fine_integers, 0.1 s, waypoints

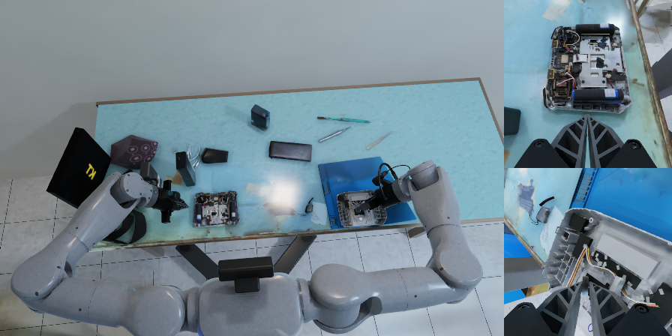R 285 -402 46, -9 60 -79, 39 -71 -58, 6. L 335 200 56, -1 -56 -83, -100 2 0, 0. Camera -14 -10 1219, 38 -3 -93, -8 -100 -1
28465,-40208,4623,-24301,-5380,-566,599,33455,19962,5625,18639,-19032,5682,0

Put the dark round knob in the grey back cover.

28460,-40178,4645,-24294,-5489,-599,1952,33481,19955,5651,18616,-19102,5606,0
